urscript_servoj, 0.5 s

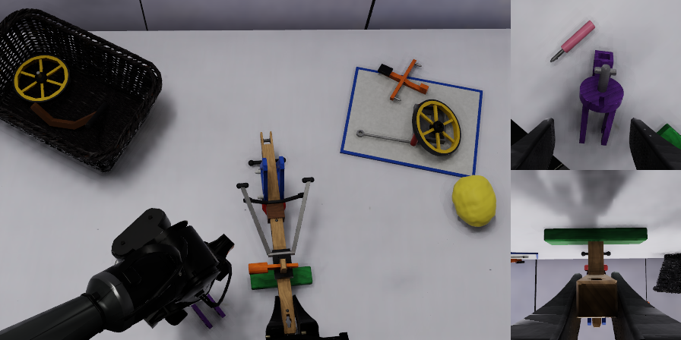R joints 89 116 -39 -91 60 -20, 205 -28 53, 86 9 -49, -11 99 0, 18. L joints -49 95 -60 8 61 -97, 222 106 86, 6 8 -100, 73 -68 -1, 53. Camera 28 14 931, 40 0 -92, 1 -100 0
servoj([1.5537, 2.0183, -0.6755, -1.5960, 1.0521, -0.3496]) # right
rq_move(210) # right
servoj([-0.8608, 1.6572, -1.0399, 0.1480, 1.0724, -1.6869]) # left
rq_move(120) # left

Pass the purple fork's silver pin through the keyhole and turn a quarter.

rq_move(255) # right
servoj([-0.9078, 1.6849, -1.0128, 0.2757, 1.0288, -1.7156]) # left
rq_move(117) # left
